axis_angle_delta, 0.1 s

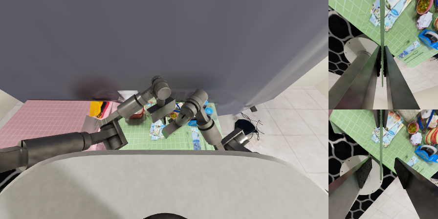R 345 -53 327, 16 12 -98, 60 -80 1, 44. L 408 0 318, -13 -9 -99, 61 -80 -1, 3. Base. Camera 64 2 973, 57 0 -82, 0 -100 1

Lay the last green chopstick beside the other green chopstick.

right position: 0.0 0.5 0.5; rotation: 0.53 0.10 0.84 0.5; gripper: 4.4
left position: -0.5 -0.6 0.9; rotation: -0.70 -0.05 -0.71 0.7; gripper: 0.0
base: 0.0 0.0 0.0
